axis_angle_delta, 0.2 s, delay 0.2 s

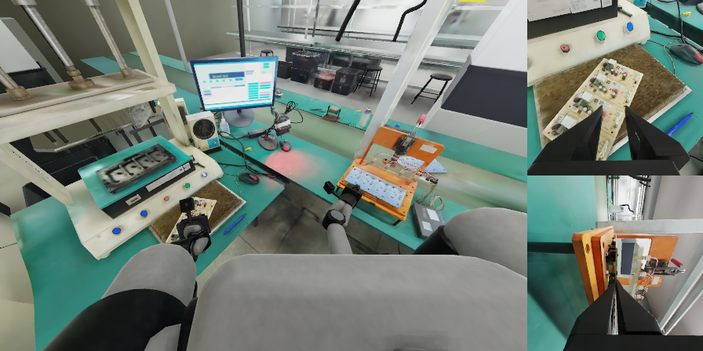R 533 -341 85, 74 -67 -4, 2 -3 100, 2. L 394 325 46, 74 26 -62, 33 -94 -1, 35. Base. Camera 63 59 640, 70 1 -72, 1 -100 0

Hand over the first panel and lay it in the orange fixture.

right position: 0.1 -0.1 -0.2; rotation: -0.74 -0.67 0.06 0.6; gripper: 0.0
left position: 0.0 0.0 0.0; rotation: -0.08 -0.62 0.78 0.1; gripper: 3.6
base: 0.0 0.0 0.0
